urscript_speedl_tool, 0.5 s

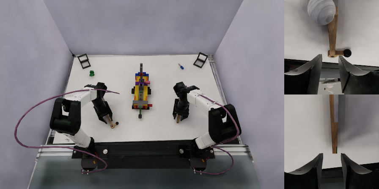R 216 917 381, -1 100 2, 97 1 -24, 35. L -219 926 370, 14 98 -16, 88 -5 48, 34. Camera 961, -1 86 51, 100 1 0

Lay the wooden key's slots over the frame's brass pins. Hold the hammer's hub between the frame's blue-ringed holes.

speedl(in_tool([-0.002, 0.000, 0.019, 0.00, -0.01, 0.00]), a=5) # right
rq_move(158) # right
speedl(in_tool([0.001, -0.002, 0.019, 0.00, 0.00, 0.00]), a=5) # left
rq_move(162) # left
